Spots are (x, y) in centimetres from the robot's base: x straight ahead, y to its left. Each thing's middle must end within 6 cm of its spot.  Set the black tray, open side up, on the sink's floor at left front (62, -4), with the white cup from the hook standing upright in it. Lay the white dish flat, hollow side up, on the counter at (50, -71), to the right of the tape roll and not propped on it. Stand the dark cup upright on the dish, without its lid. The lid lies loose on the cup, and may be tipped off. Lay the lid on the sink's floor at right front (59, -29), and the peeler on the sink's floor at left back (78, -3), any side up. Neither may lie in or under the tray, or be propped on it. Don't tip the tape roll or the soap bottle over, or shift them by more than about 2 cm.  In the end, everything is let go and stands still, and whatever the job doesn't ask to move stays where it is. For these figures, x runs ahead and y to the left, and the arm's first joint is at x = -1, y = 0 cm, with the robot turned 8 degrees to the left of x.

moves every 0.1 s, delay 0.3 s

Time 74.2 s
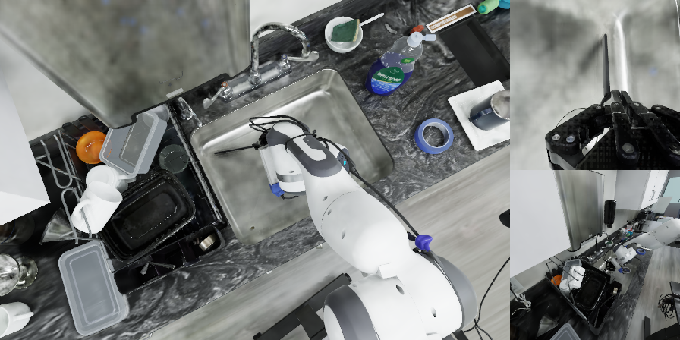C576 R504759336442574534470441575008e555632234

R497523507
R495517502
R495512499498498499492
R494510496498498499492
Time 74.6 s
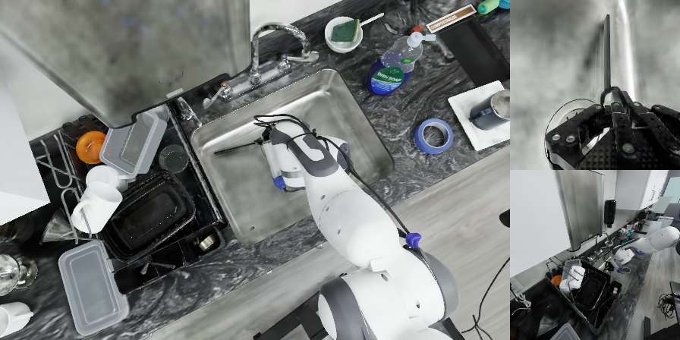C576 R506766341441573534471441576008e555642235

R494508495498498499492
R495507495497498499492
R495507495497498499492
R496506495498498499492
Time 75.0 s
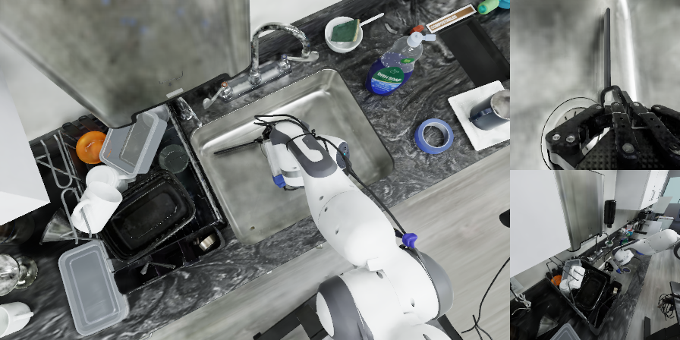C576 R506768343441573535472441575007e555646235

R497505496
R499505496
R500504497
R501505497
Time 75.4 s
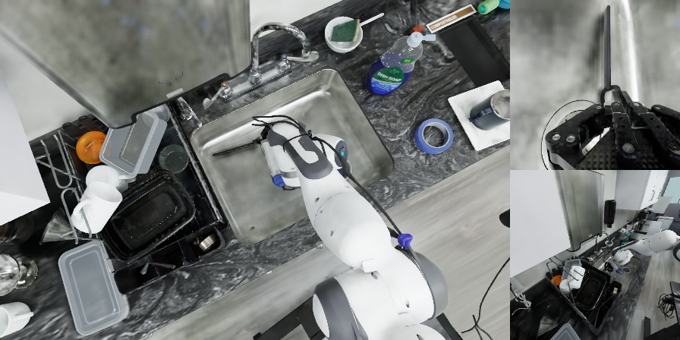C576 R505769343441574533470442576007e553647235

R501504497
R501504497499500500528
R501504497499500500528
R501504497499500500527
